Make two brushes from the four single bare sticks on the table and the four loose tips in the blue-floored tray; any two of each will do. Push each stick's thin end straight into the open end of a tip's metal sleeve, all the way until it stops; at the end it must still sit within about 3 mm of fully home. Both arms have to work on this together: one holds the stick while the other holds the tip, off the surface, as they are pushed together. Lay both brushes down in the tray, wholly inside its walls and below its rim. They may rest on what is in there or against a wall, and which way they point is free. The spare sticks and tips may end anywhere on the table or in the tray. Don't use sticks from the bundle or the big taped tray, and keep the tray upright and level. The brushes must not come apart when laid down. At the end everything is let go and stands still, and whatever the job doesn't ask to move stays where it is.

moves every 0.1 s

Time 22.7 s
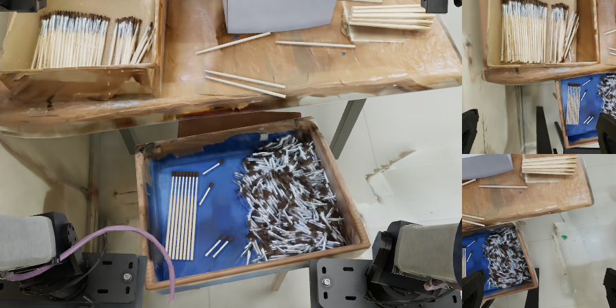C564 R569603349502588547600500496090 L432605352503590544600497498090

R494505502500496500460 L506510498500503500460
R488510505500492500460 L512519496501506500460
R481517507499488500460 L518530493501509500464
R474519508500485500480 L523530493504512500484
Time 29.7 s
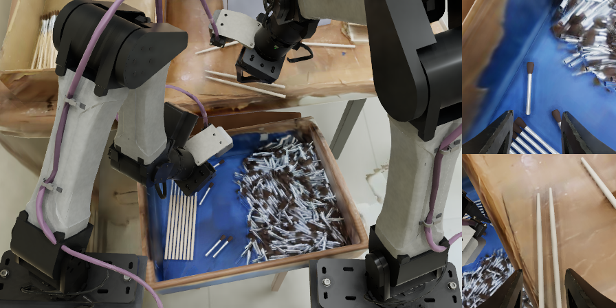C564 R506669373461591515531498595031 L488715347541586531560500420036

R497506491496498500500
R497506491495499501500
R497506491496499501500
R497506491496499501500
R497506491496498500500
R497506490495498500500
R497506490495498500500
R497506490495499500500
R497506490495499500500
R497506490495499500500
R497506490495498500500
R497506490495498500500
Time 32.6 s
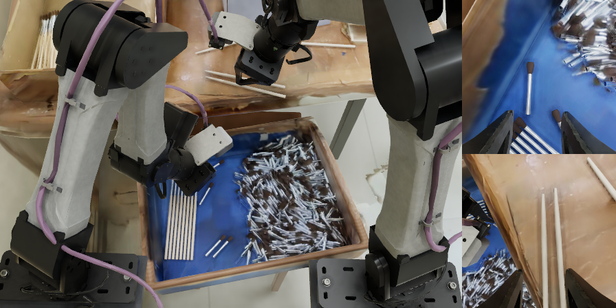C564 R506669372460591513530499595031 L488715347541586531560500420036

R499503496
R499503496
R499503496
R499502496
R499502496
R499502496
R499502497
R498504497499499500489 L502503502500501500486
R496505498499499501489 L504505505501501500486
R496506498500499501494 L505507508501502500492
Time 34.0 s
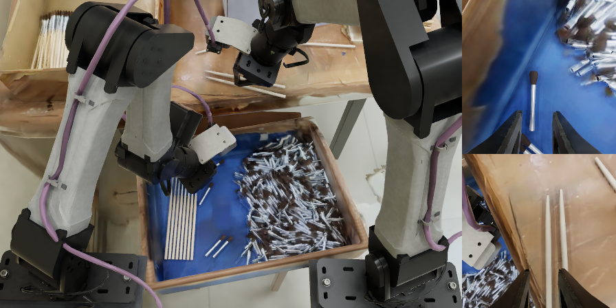C564 R504671371460591512529500596021 L489719350541586531559501419023

R496508500 L506508507502503500500
R496508502 L506508507502503500500
R496509502 L505509505501503501500
R496510501 L504509504
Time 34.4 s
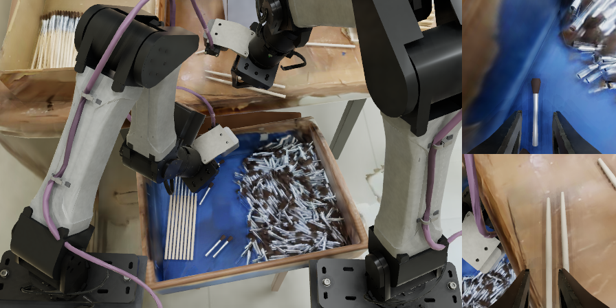C564 R503673372460591513529499596021 L490722352541586531557502418023

R496511501 L503510502
R497512501 L502510500
R498510500 L501508499499501501500
R499510499 L502503501
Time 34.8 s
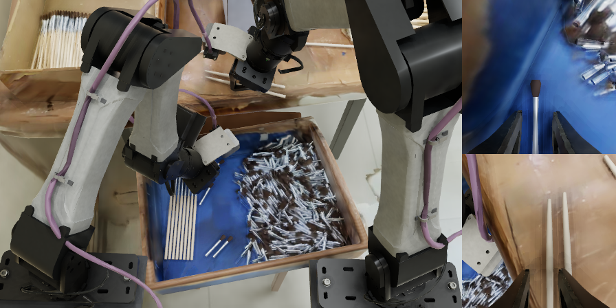C564 R503676372460591513528499596021 L491725352540586530557502418022

R499510499498501500500 L502503501
R499509500 L501503499
R499510499 L500503497
R499508501498501499500 L499503497
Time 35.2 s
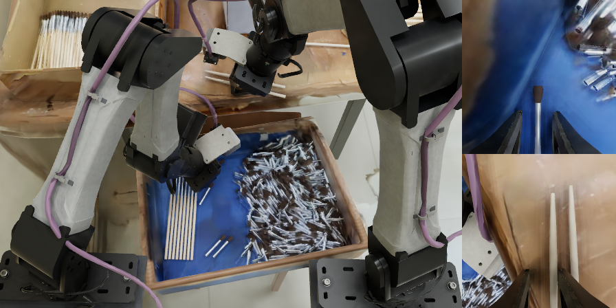C564 R503679372460591511529501596021 L491725353541586531557503418022

R498505502 L499503497
R499504502 L499503497
R499504501 L499503497
R499504501 L500503497
R499504501 L500503497
R499504501 L499503497
R499504501 L499503497
R499504501 L499503497
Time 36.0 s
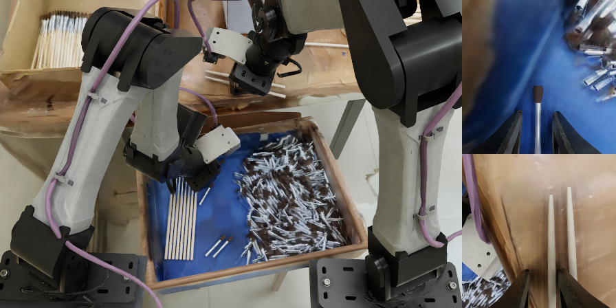C564 R503679372460591511529501596021 L491725353541586531557503418022

R500504500 L499503497
R500504499 L499503497
R500504499 L499503497
R500503499499500500480 L499502497499501501477
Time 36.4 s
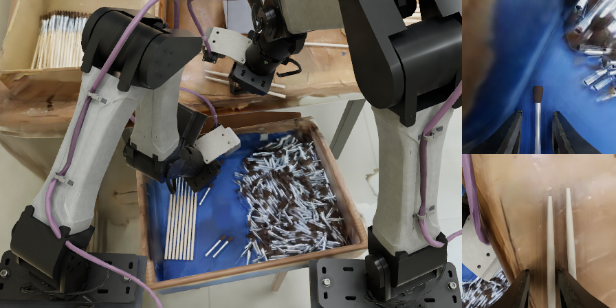C564 R502679372460591511529501596015 L491725353541586530556502417015

R500501499499500500480 L500501497499501501477
R500501498499500499493 L499501498500500501491
L498501499500500502492
R501501498 L498501499500500502492
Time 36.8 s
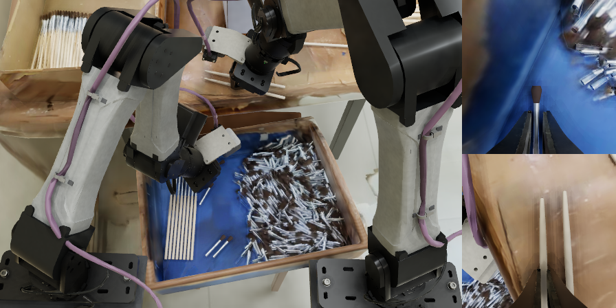C564 R502679373460591512529500596004 L491725352542586530556502417008

L498501499
R500495498 L498492494
R500490498 L497483488
R500476498 L496464482499496497492
R501463499 L499446482499492492492
R501453496499503503497 L505441494500486485492
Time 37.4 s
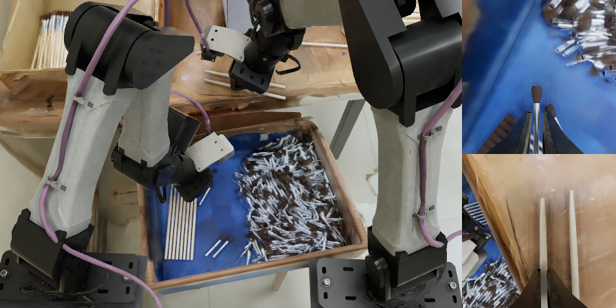C564 R502676371461592508529504596004 L488716344540587528559499419008

R502445492498506505497 L509445502500483481492
R502447486496509507497 L509453504499481478492
R502453484494510509497 L507457503498481477492
R502463481492511510497 L507456506498480476492
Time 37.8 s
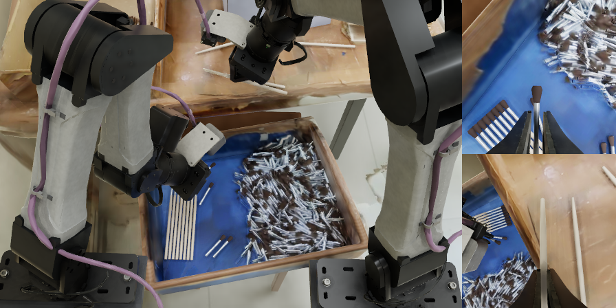C564 R502665368457590507535509593004 L488705341548581532570487430008

R502470478491511510497 L508452510499479475492
R504475476490512510497 L509450512500479475492
R505476476490512510497 L508450512500479475492
R504476477491512511497 L506451512500479475492
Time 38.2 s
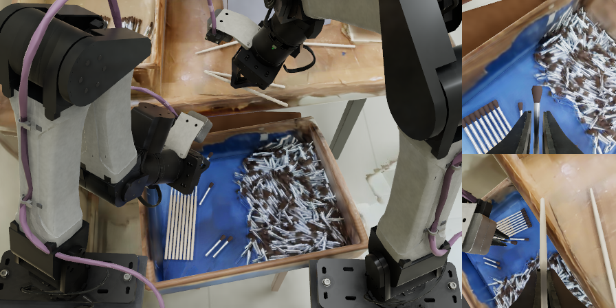C564 R502661361452588502543522588004 L488695341555573540578471445008

R504475478491512511497 L504452512500479475492
R503475478491512511497 L503452513500479475492
R503475479492512511497 L503451515500479474492
R503475478492512511497 L502451516500479474492
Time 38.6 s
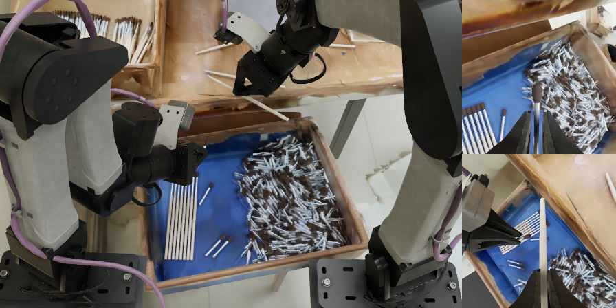C564 R503658355445584499550534580004 L488685342560563549580454462008

R503476478492512511497 L500451517500479475492
R502475479492512511497 L498452518500479475492
R502476479491512511497 L496453519500478476492
R502477479491512511497 L494456519499478476492
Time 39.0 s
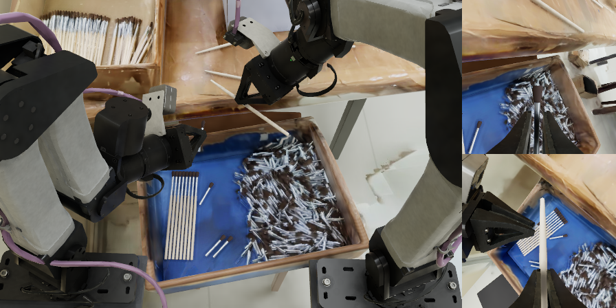C564 R504654349439579497555545570004 L488673345562551559574437477008

R503477479491512511497 L492457520498478477492
R503478478491512511497 L490459520497478477492
R503477479491512511497 L489461520496478478492
R502478479491512511497 L488465519495478478492
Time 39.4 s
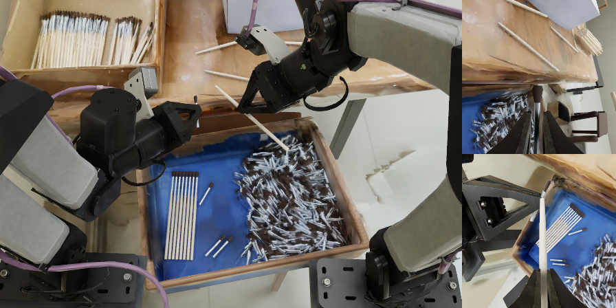C564 R505651342433574497559556558004 L486662350559540570562422491008

R501478480492512511497 L487467520495478478492
R498479482492512511497 L487465522496478478492
R495479485492512511497 L488463523497478478492
R495482491495509509497 L490468519499483483492
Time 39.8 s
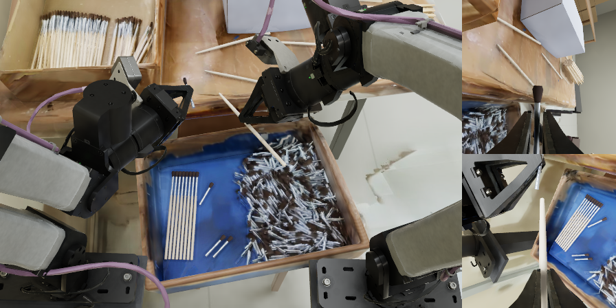C564 R505647336428569497561566544004 L483654355552534578548412506008

R490484499497507508497 L491472517499485485492
R486486504499505507497 L492476514499487486492
R484487506500504506497 L493475514500487487492
R484487506500503506497 L494473513501488487492
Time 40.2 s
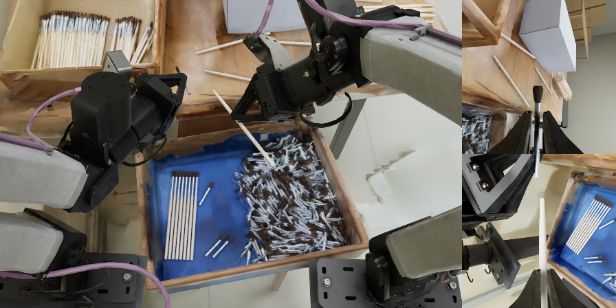C564 R502646336425566498561570537004 L481651358546532582538409514008

R489489506501503505497 L496475511502491490492
R490490508502502504497 L496477510503492491492
R490491509503501503497 L497478509503493492492
R490491509503500503497 L497478509503493492492
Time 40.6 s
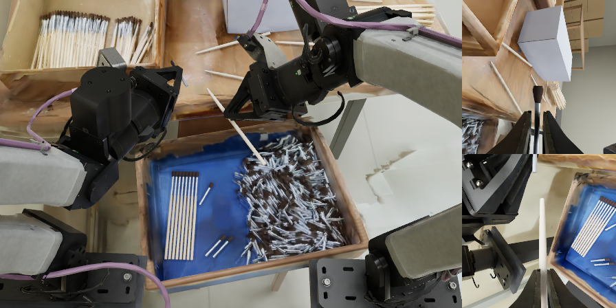C564 R499646337424565497561572534004 L480649360543532585533407519008

R490490511504500503497 L498475509504493491492
R491488512505500503497 L498475509504494492492
R493488510505500503497 L499478507505495493492
R495489508505500502497 L500479506505497494492
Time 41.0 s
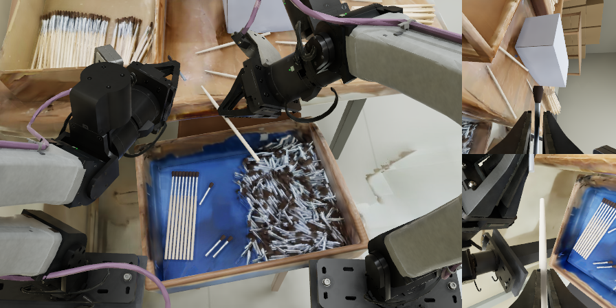C564 R497646338424565497560572534004 L479648361540531586529406521008

R496490507505500502497 L500481505505497495492
R497490506505500502497 L501481504505498495492
R497490507505500502497 L501480505505498495492
R498490507505500502497 L501480505506498495492
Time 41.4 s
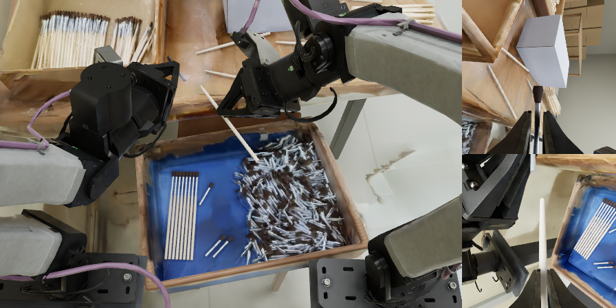C564 R497646338424565497560573533004 L479648361540532586528407522008

R498490507505500502497 L501479505506498495492
R498490507506500502497 L501479505506498495492
R498490507506500502497 L501479505506498495492
R498490506505500502497 L501479505506498495492
R498490506505500502497 L501479505506498495492
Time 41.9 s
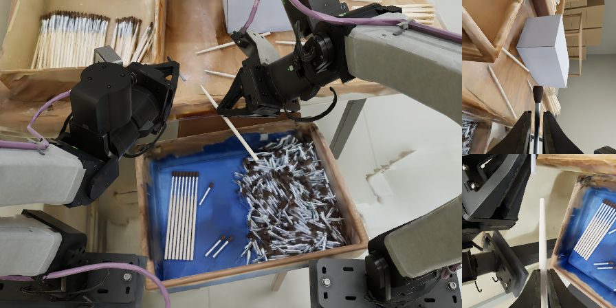C564 R497646338424565497560573534004 L479648361540532586528406522008

R498490506505500502497 L501479505506498496492
R498490506505500502497 L502481504506499496492
R498490506505500502497 L502487503504499497492
R498490506505500502497 L501493502502500498492
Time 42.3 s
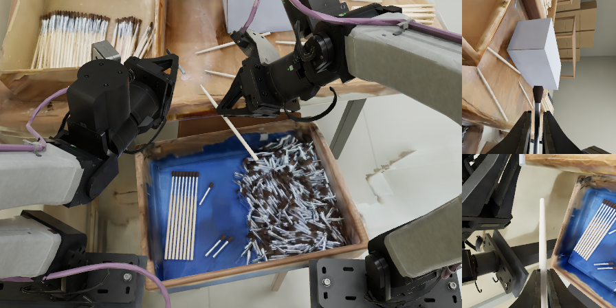C564 R497645339424564497560573534004 L479645361540528587526405519008

R498491505505500502497 L501493502503500498492
R499492504504500502497 L501493502503500499492
R499493502503500501497 L502493501
R500494502 L501493501
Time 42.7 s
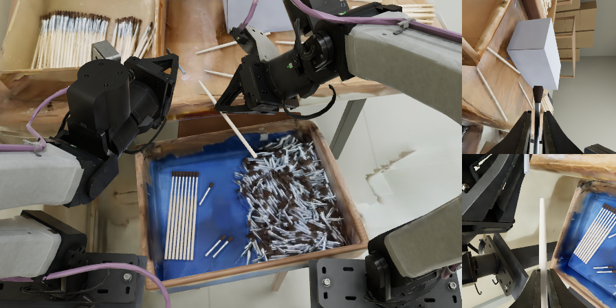C564 R496645340423564499559572535004 L479645361540528587525405519008

R500494501 L501493502
R500494501 L501494502
R500495501 L501493502
R500495500 L501493502
R500495500 L501493502
R500495500 L501493501
R498495501 L501493502
R497494501502499501497 L501493502
R495494502502498501497 L501493502
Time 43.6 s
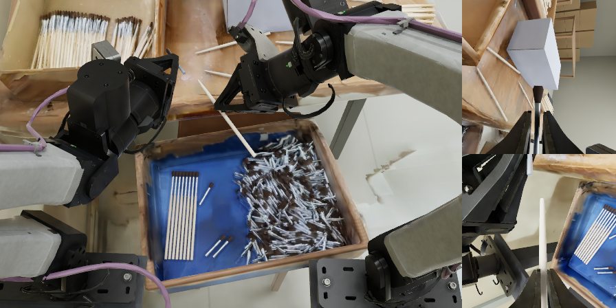C564 R496644340423564499559572536004 L479645361540528587525405519008

R495494503502498501497 L501494501
R494496502 L501493502
R495499501 L501494502
R496501500 L501494501
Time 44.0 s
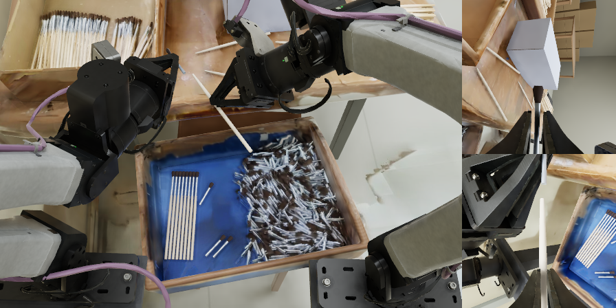C564 R494642340422563499558572538004 L479644362540528587525405519008

R498502500 L501494501
R499503501 L501494501
R499503501 L501494501
R499503501 L501494501
R499503501 L501494501
R499503501 L501494501
R499503501 L501494501
R499502500 L501495501
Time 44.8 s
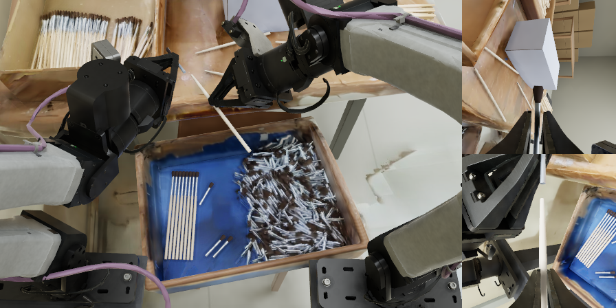C564 R494643341422563498558572538004 L479644362540527588525405518008

L501496501
L501496501
L501496501
L501497501
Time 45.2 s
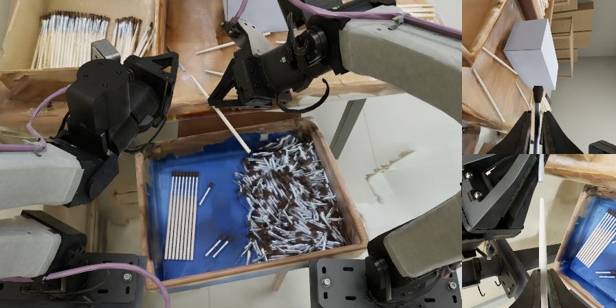C564 R494643340422563498558572538004 L479643362540526588525405517008

L501497501
L501497501
L501497501
L501497501
L501497501
L501497501
L500498500
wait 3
R500500501501499500497
R498500502
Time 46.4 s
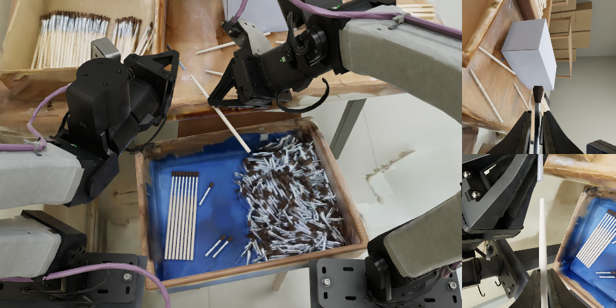C564 R494642341422563498558572538004 L479643362540526588524404517008

R497500503
R497501503
R497503503
R497503503499499499497
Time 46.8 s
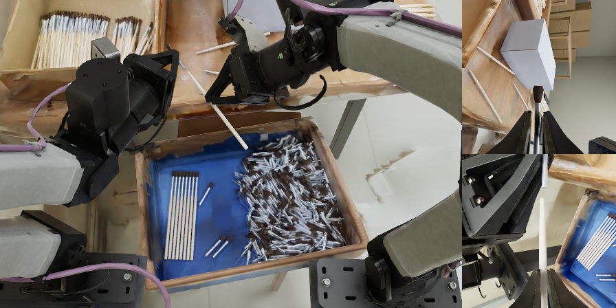C564 R493642341422563498557572539004 L479643362540525588524404516008

R498503502
R499503502
R501504499
R502505498
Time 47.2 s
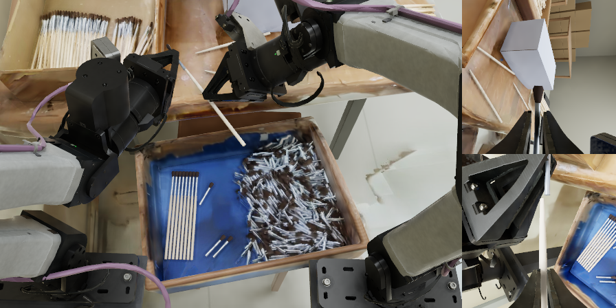C564 R492642342422563498557572539004 L479643362540525588525404516008

R502505498
R502505498
R502505498
R502505498
R501504498
R501504498
R501503499
R501502499
R501502499
R501502499
R501502499
R501502499
R501502499
R501502499
R501502499
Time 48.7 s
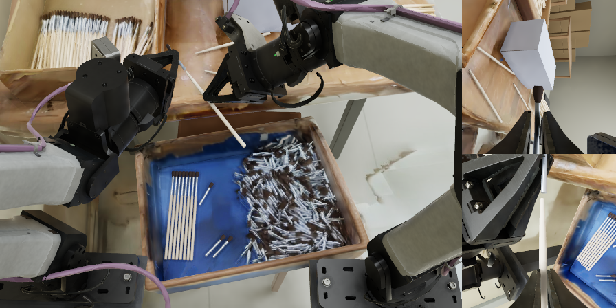C564 R492642342422563498557572539004 L479643362540525588525404516008

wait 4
R500500500
R499501501
R499500502
R498500502
R498498503
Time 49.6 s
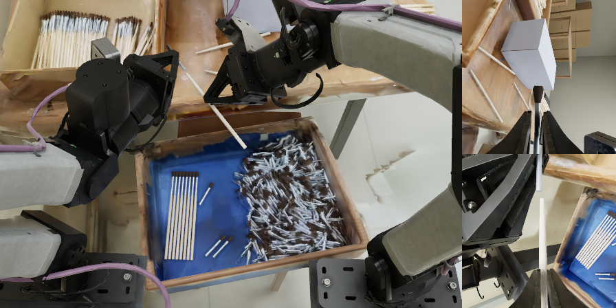C564 R492643342423564497558572538004 L479643362540526588525405516008

R497497504
R497497504
R497496505
R496495505
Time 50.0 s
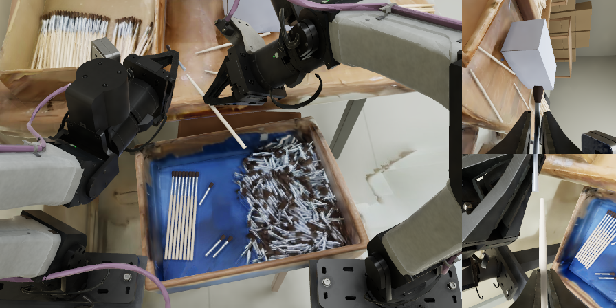C564 R492644342423564496558572538004 L479643362540526588525405516008

R495495507
R494495509
R493495511
R492494512
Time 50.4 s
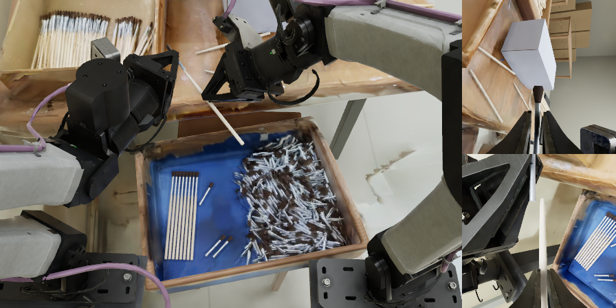C564 R491644344423564496559572538004 L479643362540525588525405516008

R491494512
R490494512
R490494513
R491493513
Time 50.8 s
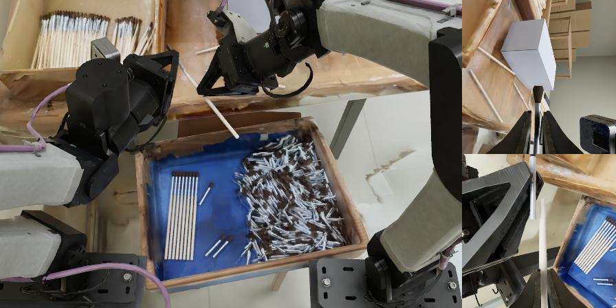C564 R489644347424564496558572538004 L479643362540525588525404516008

R493493510
R493493510
R492493510
R492493509
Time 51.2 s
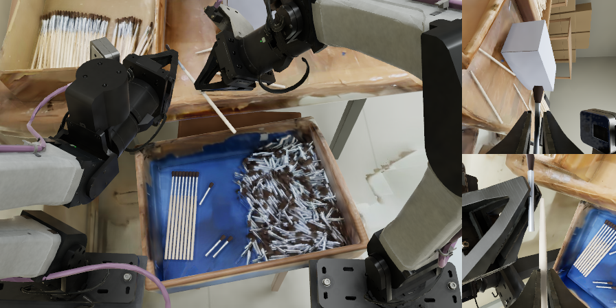C564 R488644349424565496559571538004 L479643362539525588525405516008

R492493509
R492493509
R493493508
R494494506
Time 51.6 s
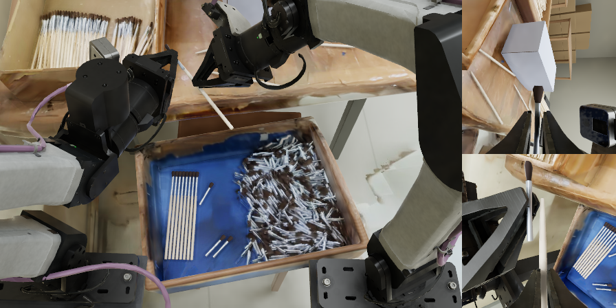C564 R488645350424565496559571538004 L479643362539525589525405517008

R494493504502499502497
R494493504502499502497
R494493504502499502497
R494493504502499503497
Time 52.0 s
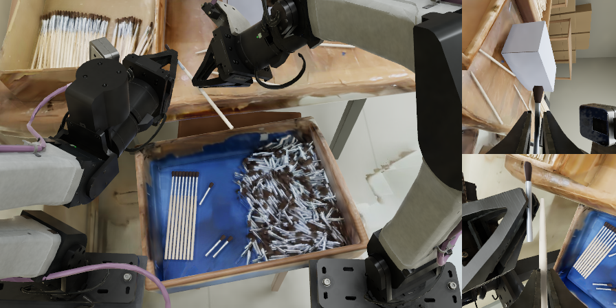C564 R488645350424565496559571537004 L479643362539525589525405517008

R494493504502499503497
R495493504502499503497
R495492503502499503497
R495492503502499503497
R495492503502499503497
R495492503502499503497
R495492503502499503497
R495492502502499503497
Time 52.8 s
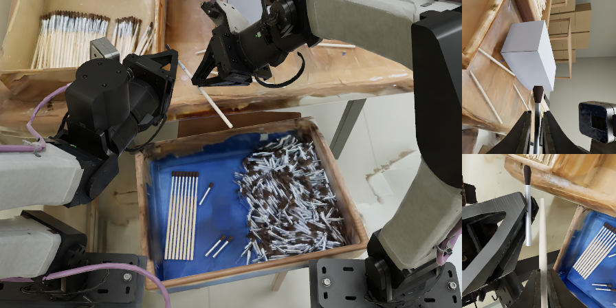C564 R487645351424565496559571538004 L479642362539525589525404516008

R495492502502499503497
R496493501502499503497
R496494501502499503497 L500502500
R496494501502499503497 L500502500
R496494501502499503497 L500502500
R496494501502499503497 L500502500
R496494501502499503497 L500502500
R496494501502499503497 L500502500
R496494501 L500502500
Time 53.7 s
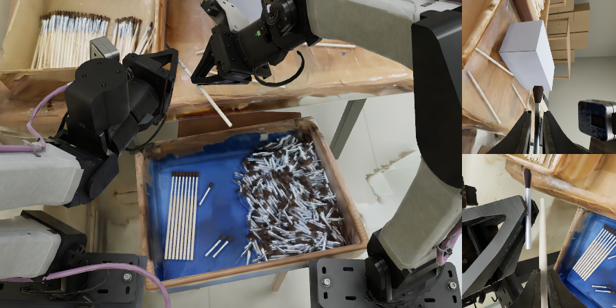C564 R487644352424565497559571538004 L479642362539524589524404515008

R496494500 L500503500
R497495499 L500504500
R497495499 L500504500
R497495498 L500504500
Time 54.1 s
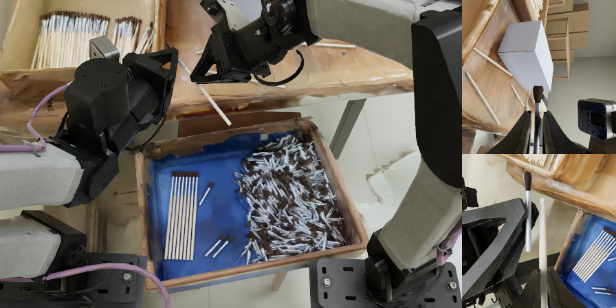C564 R487644352424564498559571539004 L479642362539524589524404515008

R497496498 L500505500
R498496498 L499505500
R501496493 L500505500
R504496487 L500505499
R510496478 L500505499
R514496472 L500505500
R515495470 L499505500
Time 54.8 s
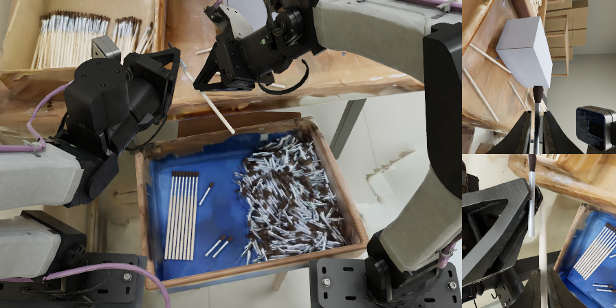C564 R488644348423563497557572540004 L480641362542523588524404514008

R514495475 L497505501498498501492
R514497479 L496506501497497501492
R513498483 L495507501497497502492
R514499486 L495507501497497502492
